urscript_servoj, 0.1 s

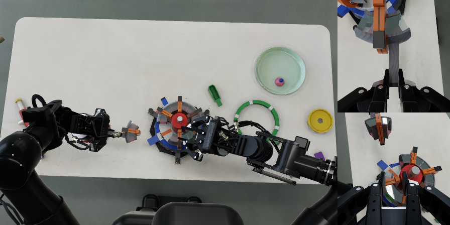R joints 79 -41 -2 111 -104 23 3, 320 -7 224, 23 69 -69, 97 -24 9, 32. L joints -120 34 71 -96 106 12 -29, 317 227 180, 5 -35 -94, -99 9 -8, 15. Camera 140 29 1358, 21 1 -98, 5 -100 0
servoj([1.3823, -0.7073, -0.0383, 1.9424, -1.8205, 0.3999, 0.0552]) # right
rq_move(163) # right
servoj([-2.0939, 0.5895, 1.2442, -1.6754, 1.8429, 0.2030, -0.5022]) # left
rq_move(213) # left

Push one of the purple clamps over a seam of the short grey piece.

servoj([1.4010, -0.7607, -0.0299, 1.9411, -1.8097, 0.4880, 0.0946]) # right
rq_move(160) # right
servoj([-2.1321, 0.5766, 1.2573, -1.7317, 1.7747, 0.1591, -0.4699]) # left
rq_move(255) # left
